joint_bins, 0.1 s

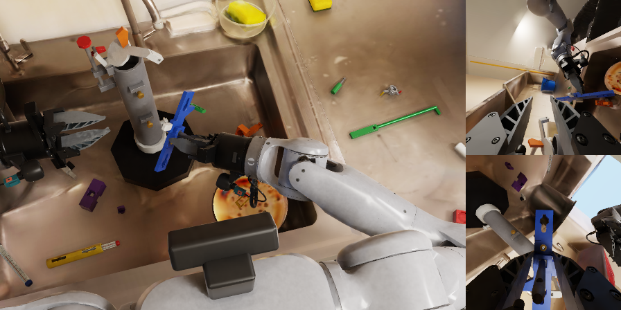R joints 95 43 -123 -128 -86 -20 11, 373 31 296, 53 83 -20, -46 48 75, 30. L joints -57 -28 88 -102 33 -59 62, 357 147 433, 6 -100 1, -18 -2 -98, 29. Camera -71 19 1115, 43 -9 -90, -21 -98 0

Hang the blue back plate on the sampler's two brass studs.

130 133 121 127 111 133 139 0 128 128 128 128 128 128 128 90
